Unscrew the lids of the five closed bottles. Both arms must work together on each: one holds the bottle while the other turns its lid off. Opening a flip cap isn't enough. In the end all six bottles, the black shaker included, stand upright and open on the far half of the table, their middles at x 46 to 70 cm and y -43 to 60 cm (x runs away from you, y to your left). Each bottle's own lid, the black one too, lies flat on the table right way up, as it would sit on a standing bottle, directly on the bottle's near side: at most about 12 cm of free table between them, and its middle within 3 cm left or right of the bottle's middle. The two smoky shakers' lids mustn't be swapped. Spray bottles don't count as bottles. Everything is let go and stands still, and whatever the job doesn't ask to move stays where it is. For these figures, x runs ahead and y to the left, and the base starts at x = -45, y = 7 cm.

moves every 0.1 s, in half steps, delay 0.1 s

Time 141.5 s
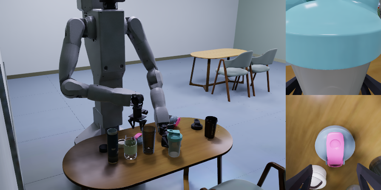C520 R490707654501600500584499446064e382636654 L548715609523501403403500477078e516644743 E500564

R486480488496516486500 L500500496500500500460e486508497
R477472483494520481500 L502500496500500500460e485508499
R473468483495524479500e432520539 L496504500
R470468488496524478500e432524552 L493506501
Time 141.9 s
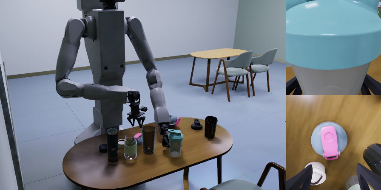C520 R489700650512599496576488437064e375637656 L549714609523501403403500477078e514645743 E500564

R471472496499524477500
R470474502502524479500 L504496500
R471472496502524479500 L504494502
R474466486502524476500e447524574 L500478500
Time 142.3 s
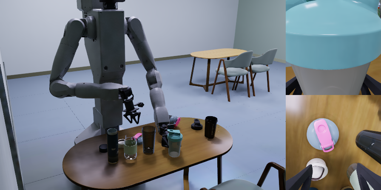C520 R485692647528595490561474425064e362640665 L548713608523501403403500477078e514645744 E500564

R473466490504522475500e452526586 L502470501
R473468499508522472500e453526593 L504458505500500496490e511506540
R474466502509522471500e455522596 L505452507500500491490e512504545
R474464502511522472500e461518595 L493442510502504483490
